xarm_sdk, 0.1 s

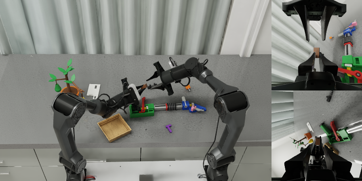R 315 -37 162, 22 76 -61, -52 -44 -74, 36. L 323 15 121, 69 -71 -11, -53 -40 -74, 10. Camera -653 64 1065, 71 -2 -70, -2 -100 0
right.set_servo_cartesian([314.8, -36.5, 162.4, -129.7, 17.1, -30.0])
right.set_gripper_position(303)
left.set_servo_cartesian([323.1, 14.6, 121.1, -98.2, -41.3, -130.4])
left.set_gripper_position(85)

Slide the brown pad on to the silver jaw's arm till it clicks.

right.set_servo_cartesian([315.6, -31.8, 163.3, -128.8, 18.5, -30.2])
right.set_gripper_position(301)
left.set_servo_cartesian([324.4, 13.5, 126.1, -96.9, -41.6, -131.3])
left.set_gripper_position(0)
